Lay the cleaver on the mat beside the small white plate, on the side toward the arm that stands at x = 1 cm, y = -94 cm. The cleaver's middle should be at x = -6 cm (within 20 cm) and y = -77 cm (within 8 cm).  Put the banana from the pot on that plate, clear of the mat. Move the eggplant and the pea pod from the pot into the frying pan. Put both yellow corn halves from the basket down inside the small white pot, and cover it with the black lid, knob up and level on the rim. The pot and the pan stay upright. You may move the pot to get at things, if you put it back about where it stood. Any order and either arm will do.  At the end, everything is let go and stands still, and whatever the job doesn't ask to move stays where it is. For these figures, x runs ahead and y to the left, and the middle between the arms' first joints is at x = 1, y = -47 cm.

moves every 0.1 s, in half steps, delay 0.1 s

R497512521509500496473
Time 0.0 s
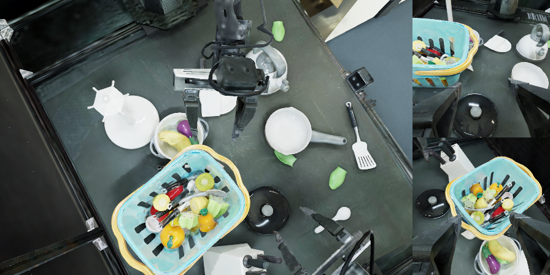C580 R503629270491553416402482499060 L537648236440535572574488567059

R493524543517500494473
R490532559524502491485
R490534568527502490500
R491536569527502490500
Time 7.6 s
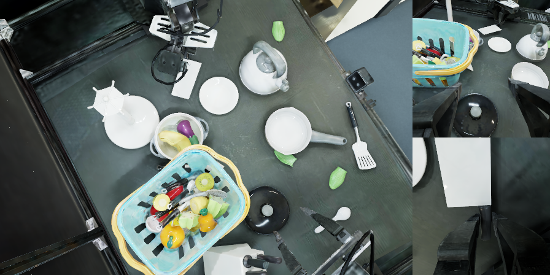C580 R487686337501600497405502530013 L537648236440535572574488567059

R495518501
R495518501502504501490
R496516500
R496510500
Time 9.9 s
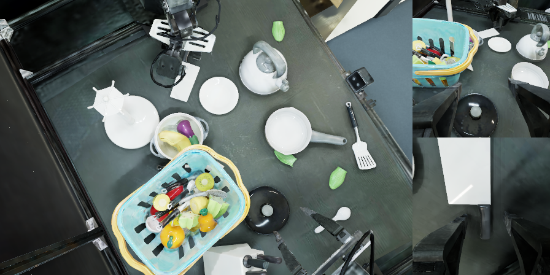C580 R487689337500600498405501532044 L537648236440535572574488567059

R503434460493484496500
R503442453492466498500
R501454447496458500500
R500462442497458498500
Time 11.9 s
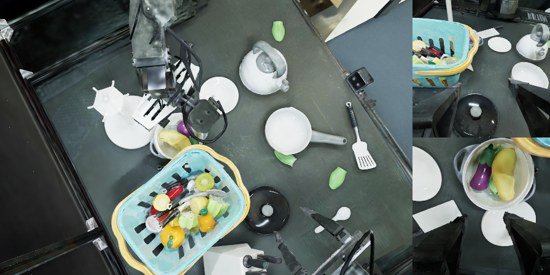C580 R481663290505599488440493420044 L537648236440535572574488567059

R493490456493474500500
R497496466493482500500
R500500469493482500500
R502500478494488499500
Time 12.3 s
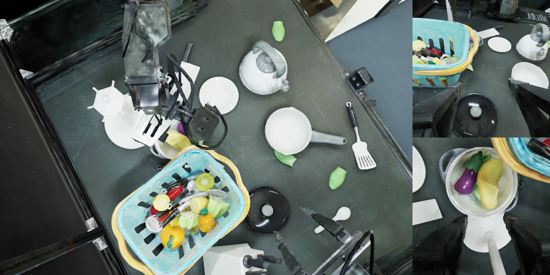C580 R478664284505599487455491411044 L537648236440535572574488567059

R502500485497494498500
R502502489
R502504492
R504506493
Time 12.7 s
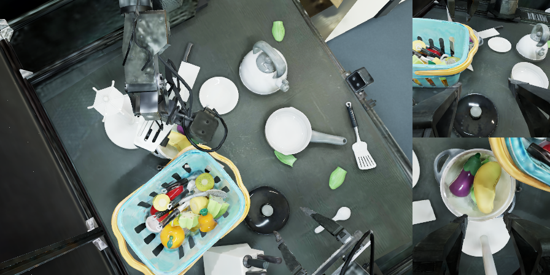C580 R478667282505599487458490410044 L537648236440535572574488567059

R504508498
R503512499
R504508500
hold
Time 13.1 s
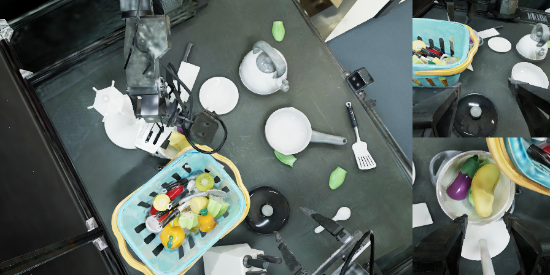C580 R478669281505599486458489410044 L537648236440535572574488567059

R504496500
R503496502
R503496502
R502494501
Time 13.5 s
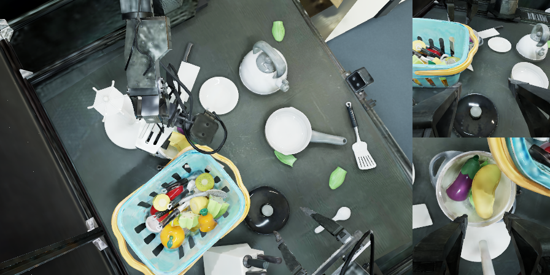C580 R478669281506599486458490410044 L537648236440535572574488567059

R503494499
R501494498
R500494500
R501494498
R500496500
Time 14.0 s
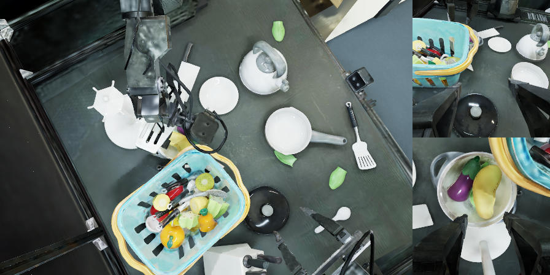C580 R479669281506599486459490410044 L537648236440535572574488567059

hold
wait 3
R504516498
R506530494
R507528497
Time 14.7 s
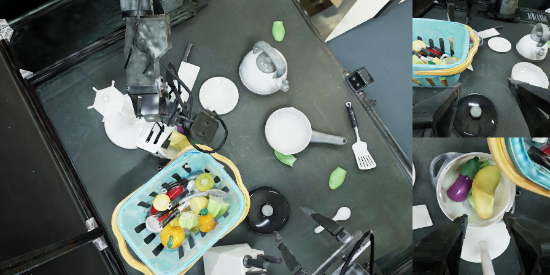C580 R479669281506599485458489410044 L537648236440535572574488567059

R507532497
R508534498
R507536500
R509528501
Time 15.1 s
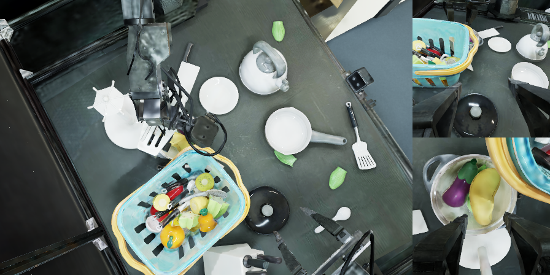C580 R479673280506599484458488410044 L537648236440535572574488567059

R507526500
R507526500
R506528501
R506526501
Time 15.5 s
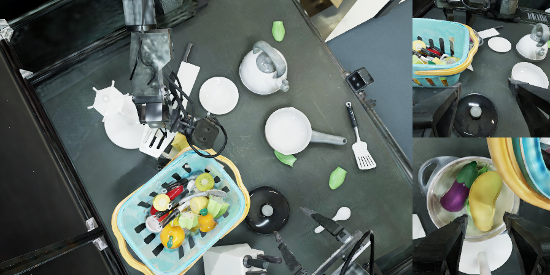C580 R479676279506599484458488410044 L537648236440535572574488567059

R508524502
R508518502
R508514502
R507512504
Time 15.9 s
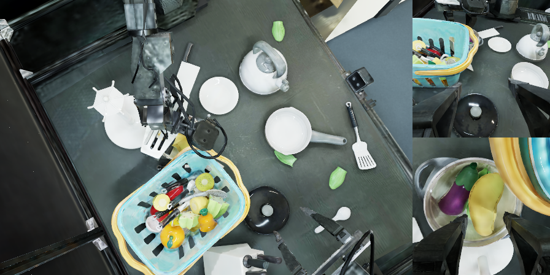C580 R479678279506599484458488410044 L537648236440535572574488567059

R507512504
R506510501
R508510502
R506508501
R502504501
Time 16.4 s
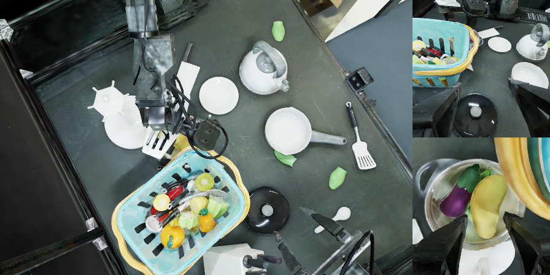C580 R480680280506599485459489410044 L537648236440535572574488567059

R500502500
hold
R500500500501500498460
R498500499501500498460
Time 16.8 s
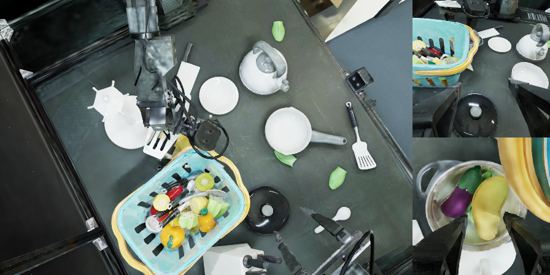C580 R480680280506599486459489410038 L537648236440535572574488567059

R498500499500500500469
R498498499500500500471
R498500499500500500471
R498500499500500500471
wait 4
R498466496497500498490
R498432496494500499490
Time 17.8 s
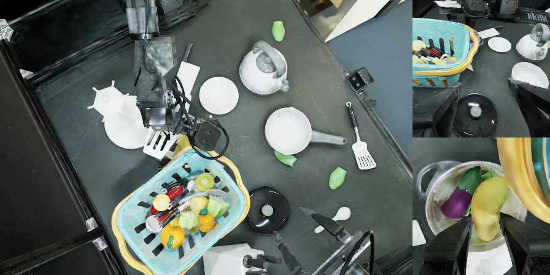C580 R480680280507599486459490410030 L537648236440535572574488567059

R511410521493502500490
R531406546496502500490
R547442561
R560476568500500500490
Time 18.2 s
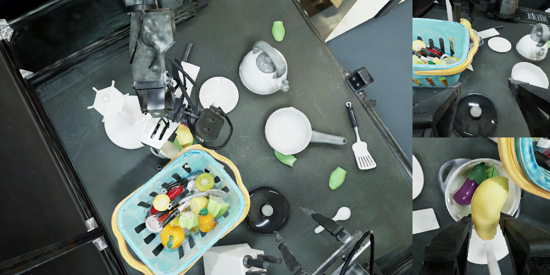C580 R483667284507599485457489410030 L537648236440535572574488567059

R561498566
R539498544
R537506543
R542514551
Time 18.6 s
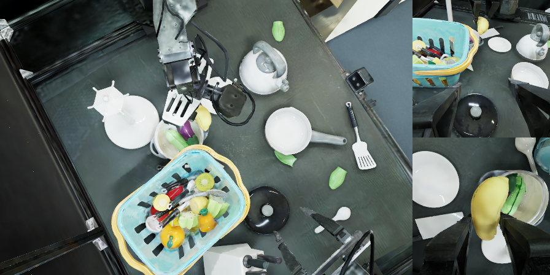C580 R492666294508599485457490410030 L537648236440535572574488567059

R554518558
R540512542
R535520539
R535530539
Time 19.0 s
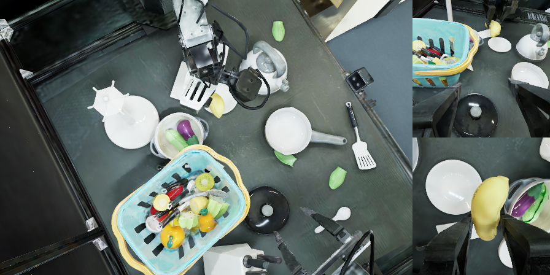C580 R499669301508599485458490410030 L537648236440535572574488567059

R538532541
R529538534
R515540521500496500490
R507540516
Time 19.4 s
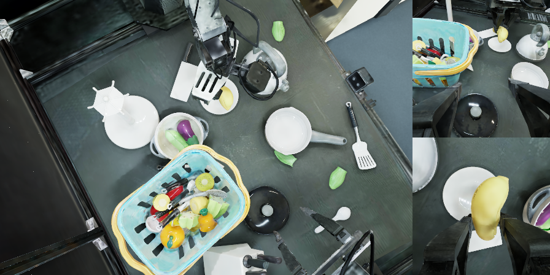C580 R505675308508599485457490410030 L537648236440535572574488567059

R504534512502498501490
R503530511
R502526508
R500524507
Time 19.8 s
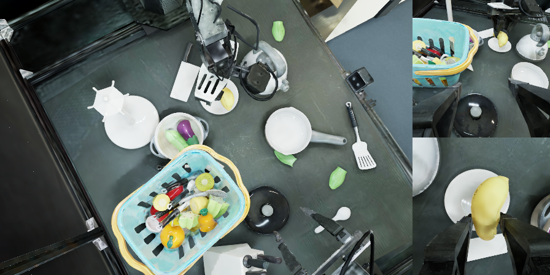C580 R506680308508599485458490410030 L537648236440535572574488567059

R500524507
R499524506
R500524507
R498518508
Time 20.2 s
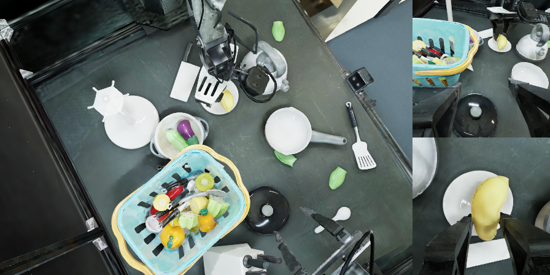C580 R506683308508599485458490410030 L537648236440535572574488567059

R499512506
R499508506
R499506506
R498506508
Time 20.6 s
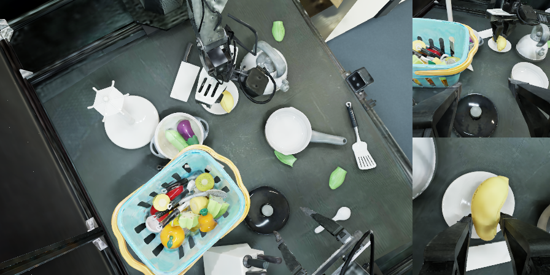C580 R506684308508599485458490410030 L537648236440535572574488567059

R498506508
R500504504
hold
hold
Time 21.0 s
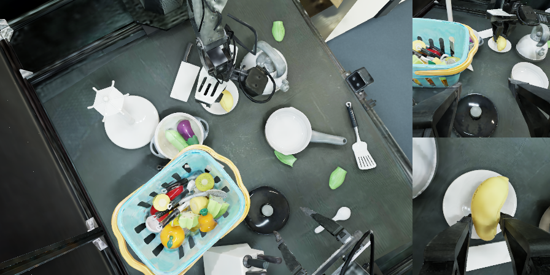C580 R506685309508599486458490410030 L537648236440535572574488567059

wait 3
R500500500500500500514
R500500500500500500508
R500500500500500500506
hold
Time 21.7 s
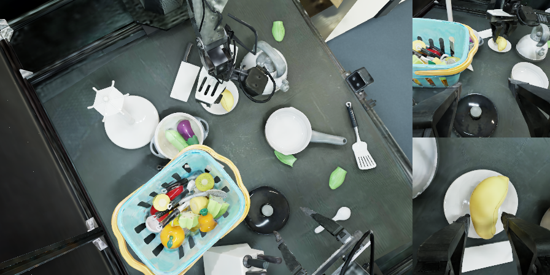C580 R506685309508599486458490410038 L537648236440535572574488567059

hold
hold
R499464497498500499500
R498430492494500499500
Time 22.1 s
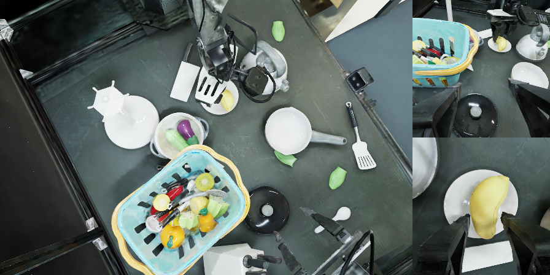C580 R506685310508599486458491410038 L537648236440535572574488567059

R498424485493514496500
R496436479496530495500
R495458481500540493500
R494468483500544493500
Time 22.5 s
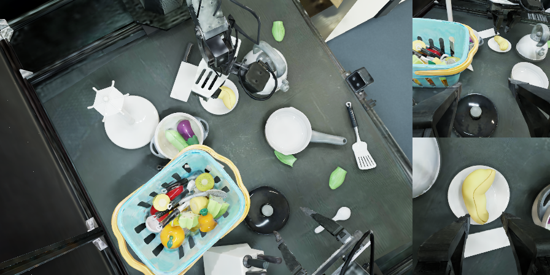C580 R506676310507599486448491415038 L537648236440535572574488567059

R495474481498544492500
R495476481500544493500
R495476481500546493500
R495476481500546493500
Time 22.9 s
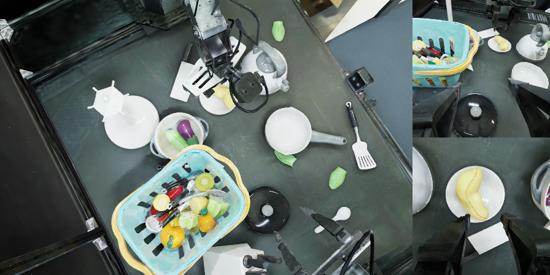C580 R505674308507599486426495432038 L537648236440535572574488567059

R496480484499544495500
R495480481499544495500
R493480480499544495500
R493482480499544495500
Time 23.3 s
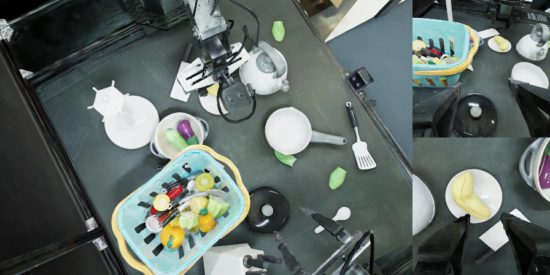C580 R504672307506599486410499456038 L537648236440535572574488567059

R492486479500544496500
R492488479501546494500
R492488479500546496500
R492486479500546496500
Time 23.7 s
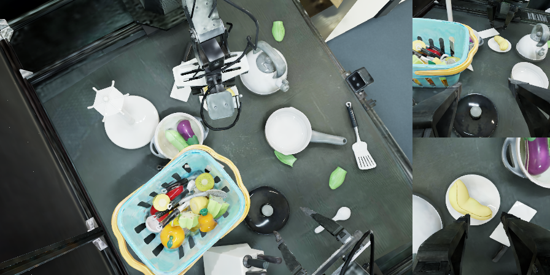C580 R503671306505599487401503484038 L537648236440535572574488567059

R492484479500544496500
R492482479499544495500
R490484478499544495500
R492484479499544495500
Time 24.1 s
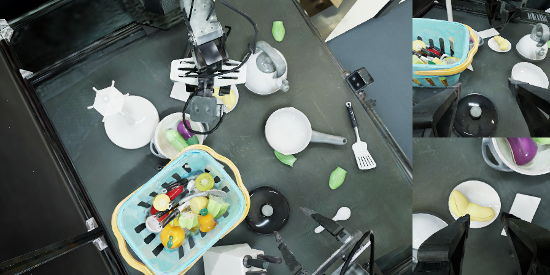C580 R502670304504599488401506513038 L537648236440535572574488567059

R490484478500544496500
R492484479500544496500
R492482479498546496500
R491484480498546496500
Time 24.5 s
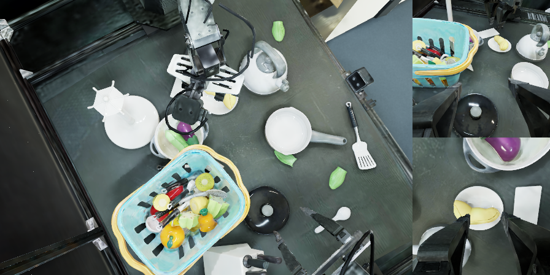C580 R501669302504599488409508540038 L537648236440535572574488567059

R489484479499544497500
R488484477500544496500
R487484478500544496500
R489484479498544496500
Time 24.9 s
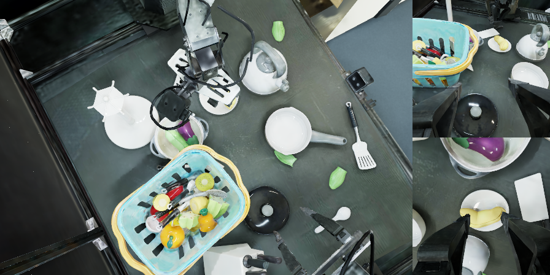C580 R500668301503599489422509562038 L537648236440535572574488567059

R490486478498544496500
R490486478498544496500
R487486478499546497500
R489486479499546497500
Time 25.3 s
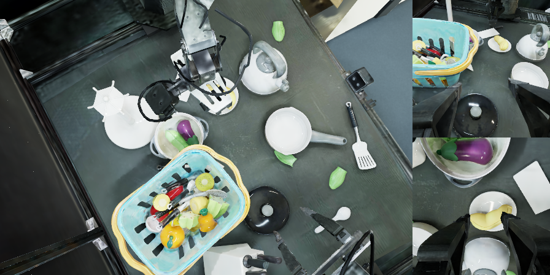C580 R499667299503599489443511581038 L537648236440535572574488567059

R486486480499544497500
R486488480498544496500
R486488480498544496500
R487488478499544497500
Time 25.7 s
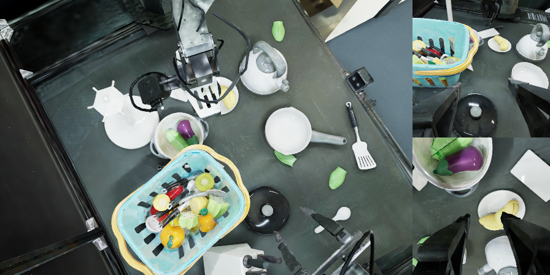C580 R497666297502599490473510596038 L537648236440535572574488567059

R486488477498544499500
R482488475497544501500
R480486474495544501500
R475488471493544503500
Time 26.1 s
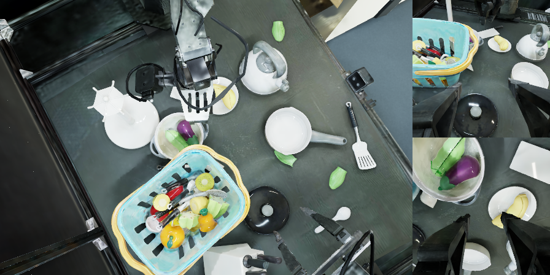C580 R495665295500599490501510599038 L537648236440535572574488567059

R475490471493544503500
R475490471493544503500
R475492471493544503500
R475492471493544503500
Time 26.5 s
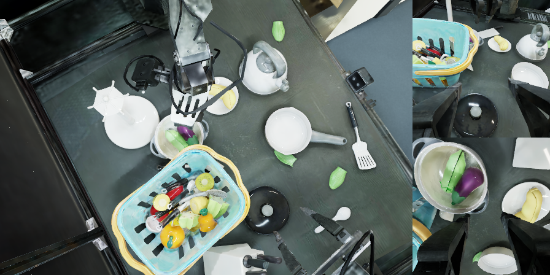C580 R492665292496599488530513595038 L537648236440535572574488567059

R475492469492544502500
R472494469492544502500
R472496469492544502500
R472498469492544502500
